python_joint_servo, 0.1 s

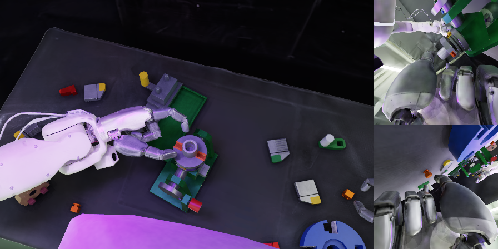R joints 37 -77 20 81 -72 -18 20, 419 -367 41, 27 65 -71, -92 38 0, 30, tips -45 -74 199, -41 -110 199, -21 -75 99, -2 -79 92, 15 -87 82. L joints 47 -58 19 95 -67 -2 29, 401 76 185, -19 -95 -27, 98 -20 0, 45, tips -51 70 199, -49 126 200, -20 75 102, 0 77 96, 19 83 84. Camera 187 3 796, 38 9 -92, 24 -97 0
right.servo_j([0.639, -1.352, 0.343, 1.414, -1.265, -0.321, 0.354])
right.gripper.move(0.030)
right.move_thumb(-0.045, -0.074, 0.199)
right.move_index(-0.041, -0.110, 0.199)
right.move_middle(-0.021, -0.075, 0.099)
right.move_ring(-0.002, -0.079, 0.092)
right.move_little(0.015, -0.087, 0.082)
left.servo_j([0.817, -1.008, 0.332, 1.649, -1.165, -0.042, 0.498])
left.gripper.move(0.045)
left.move_thumb(-0.051, 0.070, 0.199)
left.move_index(-0.049, 0.126, 0.200)
left.move_middle(-0.020, 0.075, 0.102)
left.move_ring(0.000, 0.077, 0.096)
left.move_little(0.019, 0.083, 0.084)

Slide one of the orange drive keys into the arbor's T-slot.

right.servo_j([0.637, -1.339, 0.345, 1.391, -1.250, -0.315, 0.386])
right.gripper.move(0.032)
right.move_index(-0.041, -0.109, 0.199)
left.gripper.move(0.047)
left.move_thumb(-0.051, 0.071, 0.199)
left.move_index(-0.049, 0.125, 0.200)
left.move_ring(0.000, 0.077, 0.095)
